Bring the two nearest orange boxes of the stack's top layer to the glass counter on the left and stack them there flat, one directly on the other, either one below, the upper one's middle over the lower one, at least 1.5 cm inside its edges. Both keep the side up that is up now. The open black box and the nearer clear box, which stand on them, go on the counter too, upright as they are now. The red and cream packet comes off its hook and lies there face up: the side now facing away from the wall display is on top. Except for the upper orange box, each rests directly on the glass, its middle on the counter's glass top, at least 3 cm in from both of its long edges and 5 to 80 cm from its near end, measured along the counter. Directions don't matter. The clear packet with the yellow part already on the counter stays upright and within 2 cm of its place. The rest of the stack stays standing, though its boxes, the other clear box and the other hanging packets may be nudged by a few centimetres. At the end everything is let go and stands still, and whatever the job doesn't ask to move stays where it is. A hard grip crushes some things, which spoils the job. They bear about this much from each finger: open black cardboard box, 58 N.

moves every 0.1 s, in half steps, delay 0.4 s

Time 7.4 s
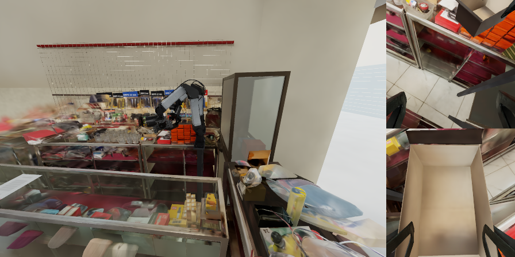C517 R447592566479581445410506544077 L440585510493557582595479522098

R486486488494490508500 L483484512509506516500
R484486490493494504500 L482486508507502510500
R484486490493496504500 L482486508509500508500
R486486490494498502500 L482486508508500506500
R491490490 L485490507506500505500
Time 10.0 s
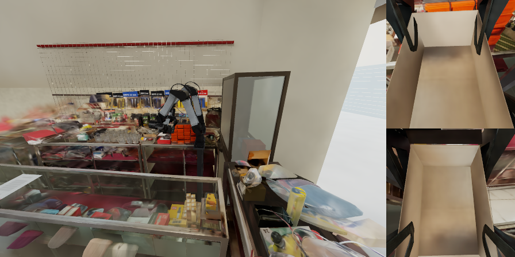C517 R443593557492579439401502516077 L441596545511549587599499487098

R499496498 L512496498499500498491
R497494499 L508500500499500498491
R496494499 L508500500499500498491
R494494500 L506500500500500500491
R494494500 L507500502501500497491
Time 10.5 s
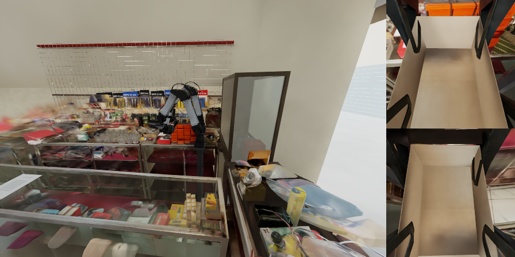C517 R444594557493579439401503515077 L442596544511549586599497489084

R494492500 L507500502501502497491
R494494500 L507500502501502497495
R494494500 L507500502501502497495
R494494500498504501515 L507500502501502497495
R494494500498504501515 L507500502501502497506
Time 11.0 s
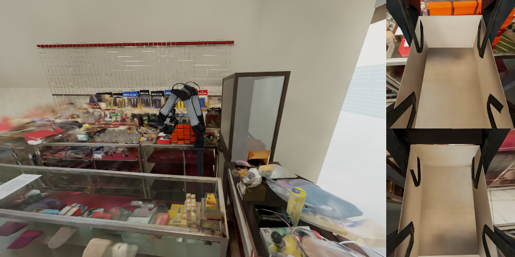C517 R445594557493579439401502514077 L442596544510550586599498490077

R496494501500504500508 L504500501
R499498503
hold
hold
R500474521 L483496467501498504500
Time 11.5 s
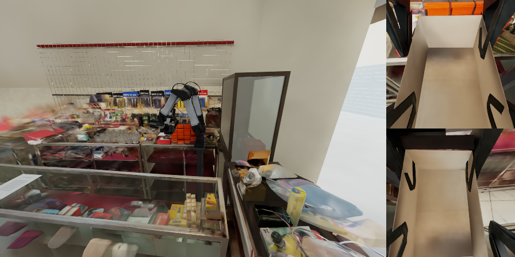C517 R444593556492578438401502516092 L443596544511550586599496489077

R504450539 L467492435
R496422566503508510500 L447498404501490510500
R494412588507518515500 L428508391498484520500
R510434591507542508500 L414516380499464517500
R518458591506562505500 L399518370498446513500
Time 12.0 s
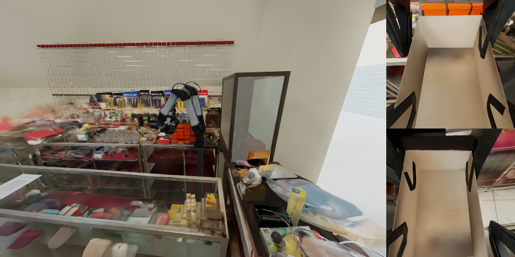C517 R446590557495577437402508517092 L445594541515548586599490489077

R529478587503580495500 L389524361495432506500
R542494579496588487500 L397528358497424490500
R544502579492594482500 L403532359500418481500
R544506580490596480500 L404534356503414476500
R543508583490600480500 L408538353508408472500
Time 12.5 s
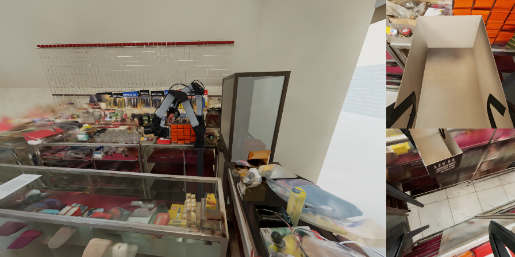C517 R445573576464577446413493548092 L429596518485548586599503515077

R544510587490602480500 L410544348512404471500
R546514586487602479500 L414550340516400472500
R547518590487604479500 L414552332518398476500
R547522588488606481500 L417556323519394479500
R547524588488608483500 L418556312518390484500
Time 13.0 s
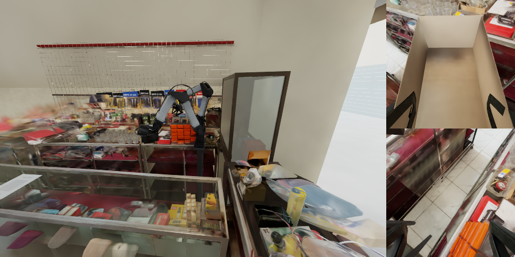C517 R449566591437574475457494590092 L407597492443546567579509561077

R548528587488612483500 L421558303515386487500
R552532586490614482500 L425558295512384492500
R554534584491616484500 L435562292511382494500
R554532577495614485500 L444564289511380496500
R554532573498616486500 L450574306508390500500
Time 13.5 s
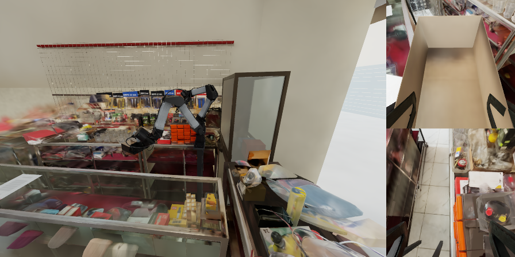C517 R453562606433574512517500598092 L391607466417547529533501594077

R556530572500618485500 L455580323505400503500
R558528572500620485500 L466590364501428504500
R556514572505620488500 L473598401498450507500
R549522570512614492500 L485580431496466508500
R546542567517608495500 L491562446496474508500
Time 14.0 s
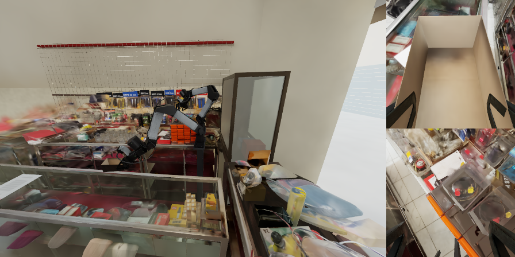C517 R458565617455579542573505568092 L376623438417552481475495597077

R541562550517580493500 L492544463497484505500
R532564536517552493500 L486536477497492505500
R528546523513528489500 L488520476495492506500
R531536511509516482500 L495514477497490505500
R526522511509508481500 L500512479497490503500
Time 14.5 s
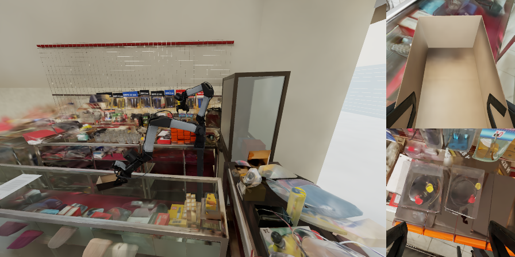C517 R464574628491582556599503511092 L374642431421554470461494592077

R526518509509506481500 L500512479497490503500
R526520509509504481500 L500512479497490503500
R524520509508504479500 L500514481497490503500
R521514508507504483500 L505512482498490501500
R514506506507502487500 L508512487500492500500
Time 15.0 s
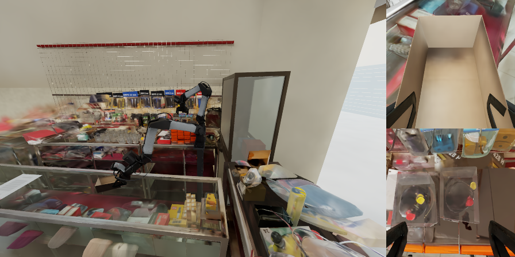C517 R464577630494581559600507500092 L372643430421553470461494592077

R510500505506502492500 L510512491502494499500
R505500503 L508512493
L509512495
L508512498
L509512501
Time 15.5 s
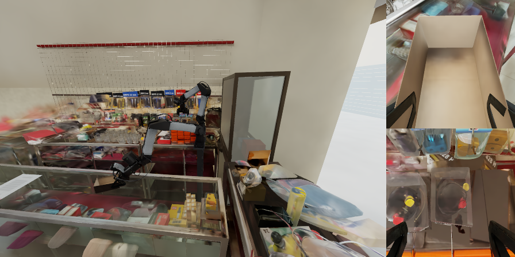C517 R467580631501579562600500498092 L371643429420550467460495591077

L507512502
L507512502
L508512504
R501524483499496503495 L505508503501500497521
R505548469499492504495 L503506501501500497521
R508574479499494503495 L498496501499500498512
R509580495497498503500 L491478497
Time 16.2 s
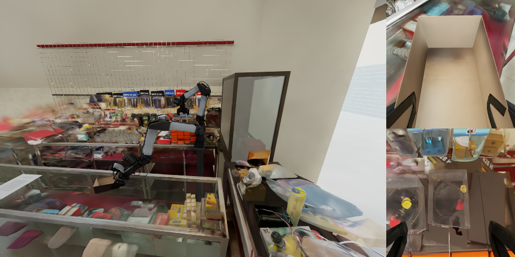C517 R467580631503578562600498498092 L371643429420550466459495591077

R505568515 L492478496
R508562525493498498500 L492478494
R497524545497498503500 L503450501
R486498557500496506500 L515424508
R483488541500494506500 L528390514
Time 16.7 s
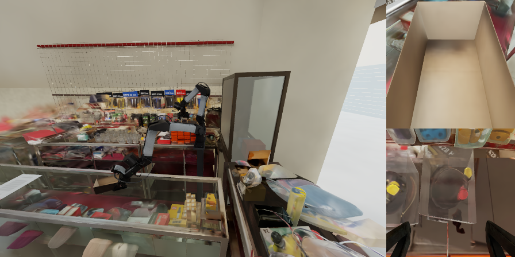C517 R468594628500578562600499501085 L372647429422552467458495591097

R481486525499494504500 L523354514496502508500
R478482517500494506500 L506340506494502514500
R478482517502496508500 L496342501491502518500
R488490508502498506500 L491384499492502515500
R498498501503500501500 L491424499495504510500
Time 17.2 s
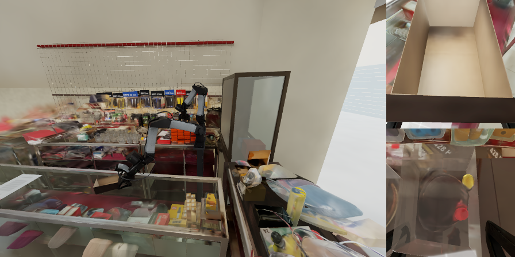C517 R469598635501579561600498501085 L381643433426559468457495590097

L491448499496502508500
L489448499495504510500
L487444498495502510500
L486442496493502511500
L484444495493502511500
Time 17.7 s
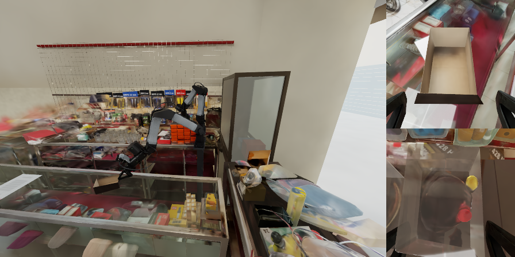C517 R469598635500579561600498502085 L382630433424556467457495590097

L486458494495502510500
L493480498497502505500
hold
L501502504
hold
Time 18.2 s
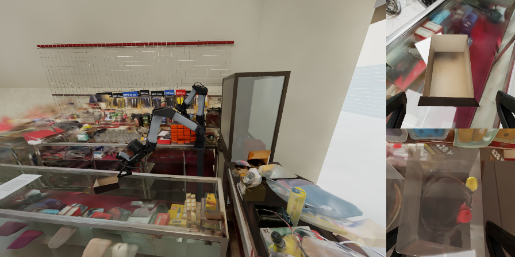C517 R469598635500579562600498502085 L380623433422552466457495590097

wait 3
R498500501500500500494
R498500501500500500494
R500500500500500500487
R500500500500500500487
R500500500500500500487
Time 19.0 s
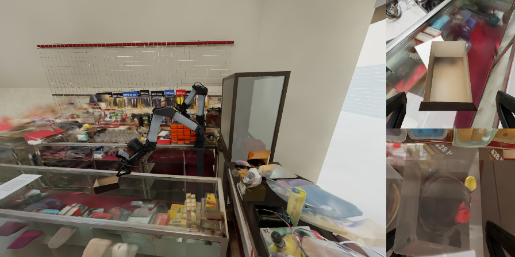C517 R469598635500579562600498502081 L380623433421552466458495591097

R500500500500500500487
R500500500500500500494
R500500500500500500494
R495456491501500502494
R492414482501500504504
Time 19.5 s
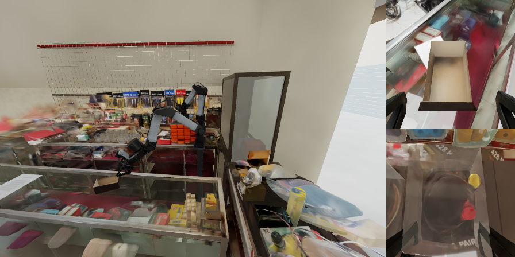C517 R469598635500579562600498502067 L380623433421552467458495591097

R483372474505496509500
R466344479512494519500
R460372481510466518500
R460410479505440515500
R453446477502414506500
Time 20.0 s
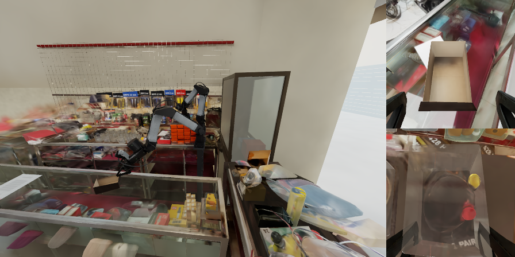C517 R472592630505581558600492503067 L380623433421552467458495591097

R446468475500394500500
R446488469501386491500 L512482526498518501500
R442496462501380489500 L527462552498538501500
R436496449502376493500 L540430588497566503500
R435494441501374497500 L548406606496584508500
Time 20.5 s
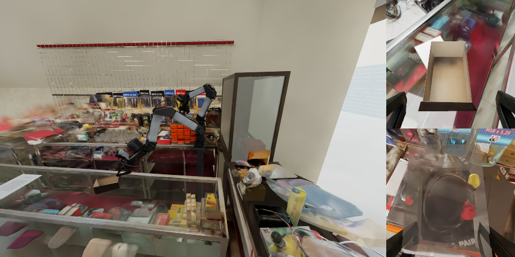C517 R465573626476577559594504534067 L380623433421552467458495591097

R435496426503370503500 L555398623496598508500
R434494418502370506500 L559402634495604510500
R435492405502370512500 L566410643495608512500
R433486400503372516500 L573416647497610516500
R436486390502374520500 L580424647496610520500
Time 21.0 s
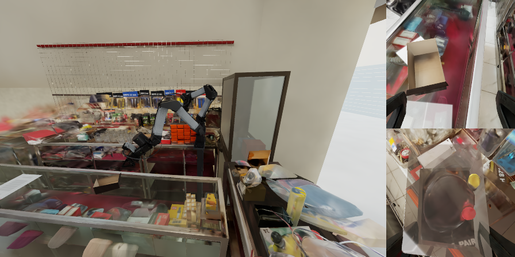C517 R459576618451582531553499585067 L391610448416554498493494600097

R438490381503376522500 L580428642495608525500
R440498370500376525500 L577432637495604531500
R445502364497378524500 L567432632496602539500
R449506363495380525500 L567440632497602543500
R449508363493384525500 L567452628497598545500
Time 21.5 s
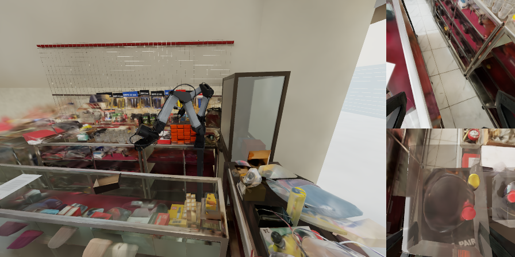C517 R453583599448584486482505598067 L412597476437557553554483582097

R451510364493386523500 L565466626499596544500
R453510364490388522500 L563476627502592539500
R458504387488406521500 L536492608503576535500
R463500409486424521500 L516508589502560527500
R470488444487454519500 L499516549502534514500
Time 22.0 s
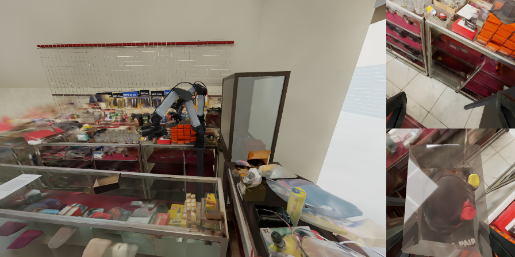C517 R448591573472583452419507559067 L433587503481551584594484531097

R476480464486474517500 L494518521501516504500
R481476479485486513500 L490516503
R483476480487492511500 L490512501
R483476480486494509500 L488512502
R483476480486494509500 L488512502
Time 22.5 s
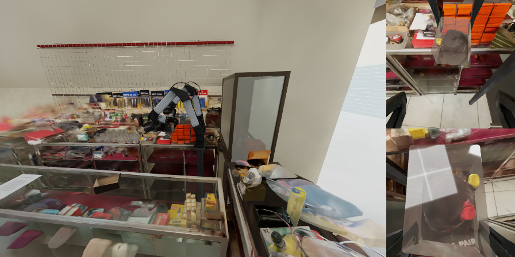C517 R446596559493582443402505519067 L439585520505549587600498495097

R486480481487496506500 L492510500
R491486484489496504500 L496506501
R497494490494498502500
R499498496
hold
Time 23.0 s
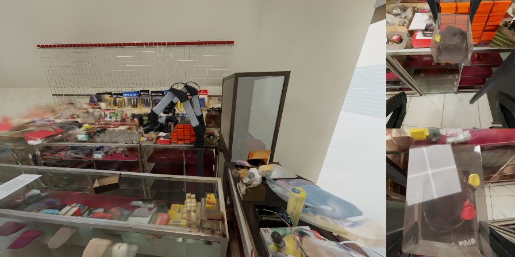C517 R444594558492580440401501515067 L438587519506549587600498494097

hold
hold
R500500500500504500500 L510506531504502499500
L519512559506502498500
L528518588506504494500
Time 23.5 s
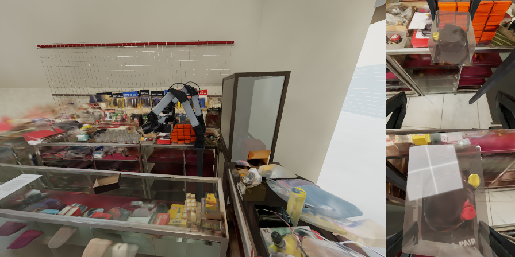C517 R444593557492578438401501514067 L438587520507549587600498493097

L537516597507502487500
L532504588505498488500
R504500501 L530496575503494484500
R504500501 L525496559501492483500
R504500501 L524498551501492483500
L520496529500492485500
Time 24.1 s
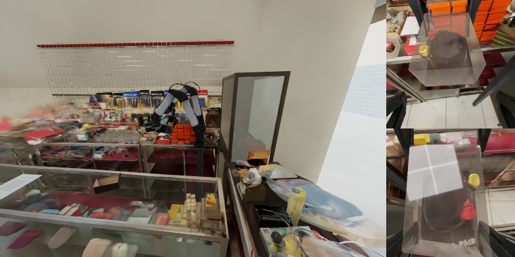C517 R443593557492578438401501515067 L440593536512548587599503485097

L518492511500492487500
L510488499502492493494
L510488497501494497494
L510488497502496499487
L508488498502496499487
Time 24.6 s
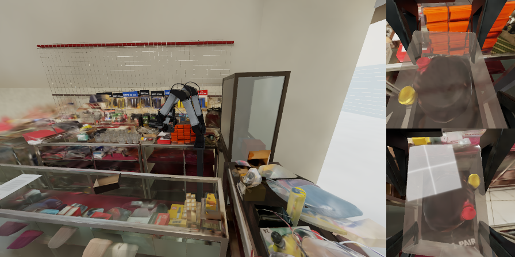C517 R444594557492578438401502515067 L442595546513548587599497486097

L504490499503498501487
L506494498502498499487
L508496500501500497487
R495500504 L508496500503500497487
R493500504 L508496500503502497487
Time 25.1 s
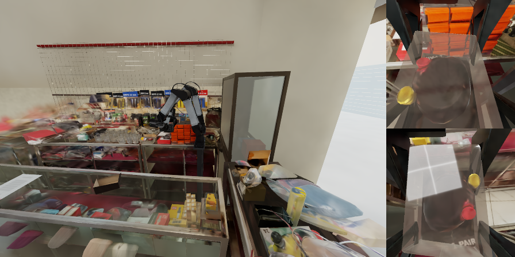C517 R444593556492577437401502515067 L442594546511548587599497489077

R493502504 L508496500503502497494
R493502504 L507496502504502499494
R493502504503502501525 L507496502504502499494
R493502504503502501525 L507496502504502499504
R497500503503502501513 L503496503
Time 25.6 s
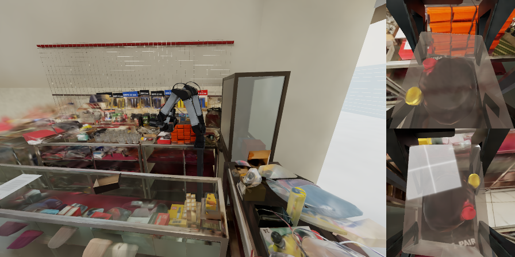C517 R445593556493577437401503515067 L442594545510549587599497490069

L493494504
L492494502
L492496502
R505474522 L478492469504498505500
R507446542 L463488436504496505500
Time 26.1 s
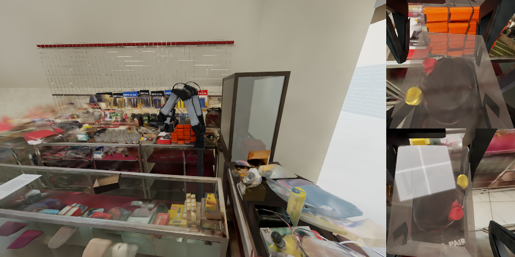C517 R444593556491577437401502516091 L444594545512548587599495489069

R504420572503514503500 L464500406502486506500
R500408588503526510500 L468520393497480509500
R512426591503552510500 L469530375495456506500
R517448589502572506500 L463530361495434504500
R532468582497588497500 L463528350492416496500
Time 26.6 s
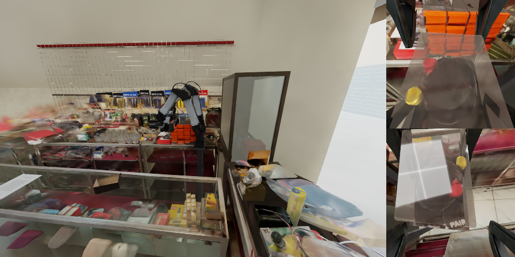C517 R445586562491578438402505520091 L442591538510545589599493492069

R541484577490598488500 L465522348492408488500
R541492577487602485500 L469528348497402478500
R542492579483604485500 L472536345504400472500
R542494581481606485500 L473546341510396465500
R543498583481608487500 L469554336515394466500
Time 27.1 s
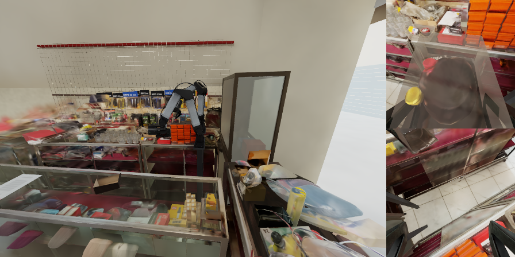C517 R447573581455577455422492562091 L434594510465543583593507535069

R547504582481608487500 L468560332517392467500
R554510584481610487500 L469570327521390466500
R564524583481612487500 L461572317521390473500
R574532584482614489500 L450562302517390480500
R588546579482614489500 L450564295515390483500
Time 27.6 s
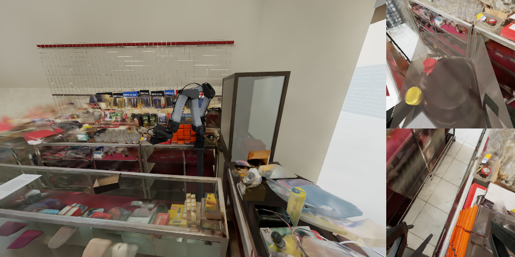C517 R452566598435575491478493597091 L425596481423541548556508582069

R598552578484614490500 L448560288511390488500
R611564574484614490500 L456562285510390491500
R621570571487614492500 L463566287510388491500
R632576566487614492500 L468568290507388489500
R636578560489614491500 L471566293505388490500
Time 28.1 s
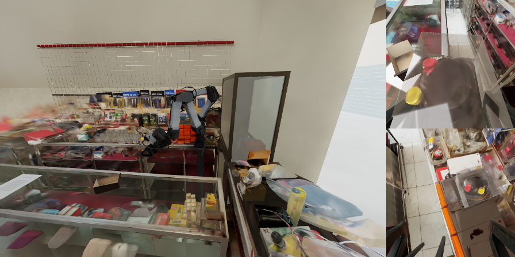C517 R463567614443577529545499589091 L414605451411545504503498600069

R630598553491606490500 L479578312504398492500
R624616547491600490500 L485586331501408496500
R594620525489570491500 L496600367497430499500
R564620503488544489500 L504608398494448500500
R539582490491522490500 L514596431492462500500
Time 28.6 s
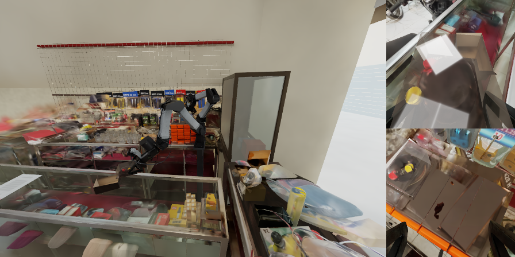C517 R484579629474579555592503539091 L401618419424552460450493586069

R529548487491514490500 L515576449492470500500
R522526491493508492500 L513560467493478498500
R518520492493506492500 L505554477492482494500
R517522493493506492500 L507538477492482496500
R517520493493504492500 L513524475492482496500
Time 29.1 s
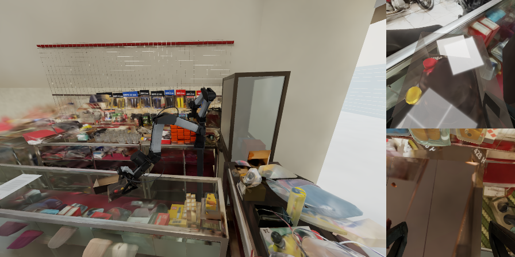C517 R494596634492581558599502511091 L397638406435554446433493574069

R515518493496504493500 L511512474491482499500
R511510494 L509508474491482499500
R507508496 L509508474491482499500
L511508474491482499500
L512508477493484498500
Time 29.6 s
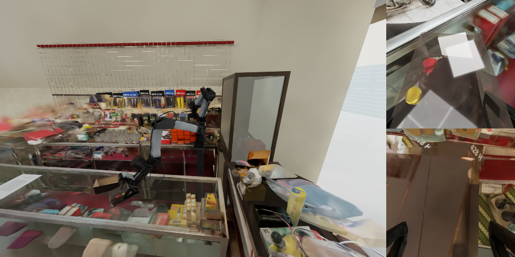C517 R495597634495582557600500508091 L397644406436555446433493573069

L514508483495486497500
L508504487496490499500
L506500492497494499500
L503498495
hold
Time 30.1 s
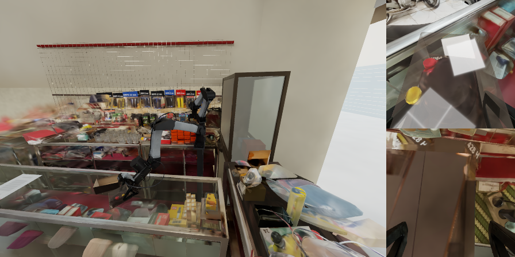C517 R496598633497583556600499508091 L398645404439554442429495570069

hold
hold
hold
R499516503499496503500 L498500501500500500530
R499530504497494503500 L498500501500500500530
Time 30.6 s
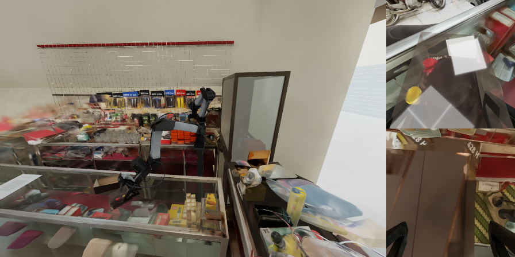C517 R496598633497583556600499508091 L398645403441553439427497568069

R497544490496494501500 L501502502500500500516
R493544479497492499500 L503504503
R502528480497494499500 L503504503
R517520480494494500500 L503504503
R525520480489494499500 L512478513
R529520478489492497500 L520450523
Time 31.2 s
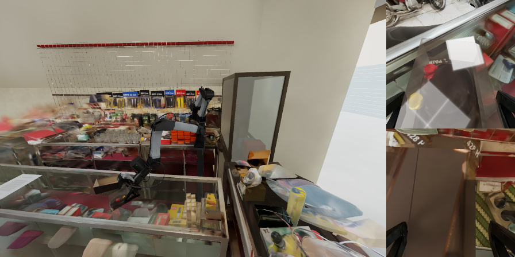C517 R497603635496581558600501506091 L398644402440552439427497568097

R521498500492490494500 L529414533
R503464529502490499500 L521370527497500505500
R489476518506490500500 L514364519494500508500
R481496500511492501500 L516386516495500506500
R481514481509494501500 L517440514
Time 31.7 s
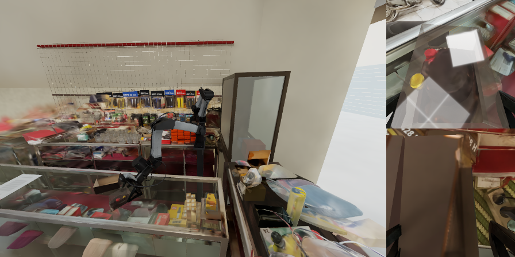C517 R502606632496584554600501506091 L402643407442556441427497568097

R487528466 L516478512
R496518480500504500500 L513494508
R505508494500506500500 L511492507
R503500501 L508490504
L508490504
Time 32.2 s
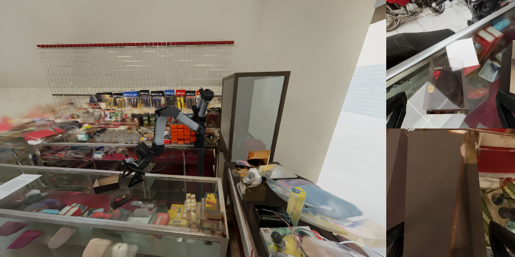C517 R501608630495583556600500510091 L404624409440552439428496569097

L504486501
L500486500
L499490498
hold
hold
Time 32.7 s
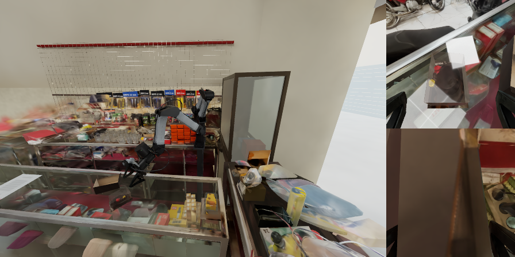C517 R502609629496583556600499507091 L405625410441553440427497569097

hold
hold
hold
hold
hold
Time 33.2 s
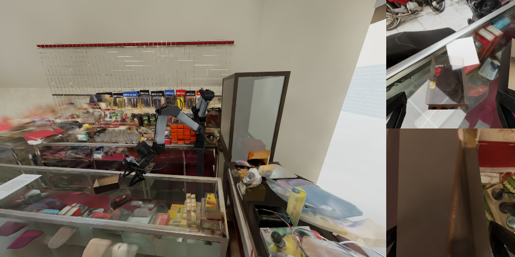C517 R502609629496583556600500507091 L405623410440553440427497569097

R501500502500500500492
R501500502500500500492
R500500500500500500483
R500500500500500500483
R500500500500500500483
R500500500500500500483
R500500500500500500483
R500500500500500500483
